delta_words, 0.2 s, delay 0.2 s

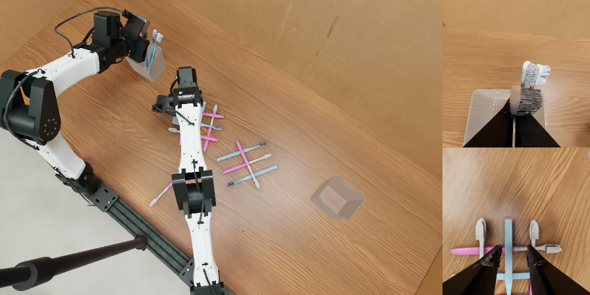R -131 900 352, -28 95 16, 19 -11 98, 30. L -244 811 577, 42 67 62, 83 0 -55, 4. Camera 946, 1 97 26, 100 -1 0

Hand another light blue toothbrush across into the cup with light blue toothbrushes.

R left 1 up 2 near 1 tipright 1 open 1 L right 0 close 4
